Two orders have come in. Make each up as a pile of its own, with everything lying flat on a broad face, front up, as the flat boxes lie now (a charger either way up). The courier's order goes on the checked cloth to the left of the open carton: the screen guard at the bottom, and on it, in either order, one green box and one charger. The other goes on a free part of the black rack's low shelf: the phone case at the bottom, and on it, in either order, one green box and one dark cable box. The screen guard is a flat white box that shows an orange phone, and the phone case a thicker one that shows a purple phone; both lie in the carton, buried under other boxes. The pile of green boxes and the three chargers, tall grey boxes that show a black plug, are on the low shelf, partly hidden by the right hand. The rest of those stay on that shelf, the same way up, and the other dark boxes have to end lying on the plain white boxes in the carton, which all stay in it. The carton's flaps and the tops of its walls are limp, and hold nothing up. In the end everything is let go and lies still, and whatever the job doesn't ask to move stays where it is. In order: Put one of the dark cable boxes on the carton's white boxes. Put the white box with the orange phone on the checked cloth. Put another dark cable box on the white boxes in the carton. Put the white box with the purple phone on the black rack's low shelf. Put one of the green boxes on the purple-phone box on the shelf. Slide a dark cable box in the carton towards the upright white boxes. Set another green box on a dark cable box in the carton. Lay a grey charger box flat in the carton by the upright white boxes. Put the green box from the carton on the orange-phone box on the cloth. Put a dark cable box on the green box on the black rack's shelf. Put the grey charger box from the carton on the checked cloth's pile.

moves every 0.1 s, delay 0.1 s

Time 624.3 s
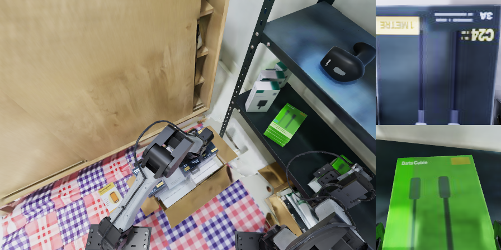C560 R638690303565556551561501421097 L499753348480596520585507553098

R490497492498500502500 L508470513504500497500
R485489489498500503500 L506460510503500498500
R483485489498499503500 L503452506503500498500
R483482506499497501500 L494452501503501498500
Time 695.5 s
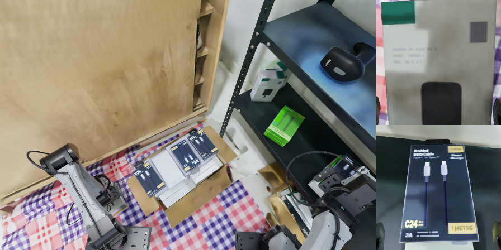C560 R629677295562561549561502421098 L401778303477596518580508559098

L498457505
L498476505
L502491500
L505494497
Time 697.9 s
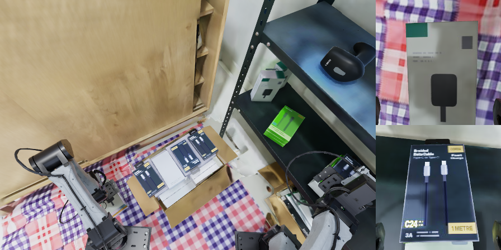C560 R629677295562561549561502421098 L401768303477595519580508559098

done
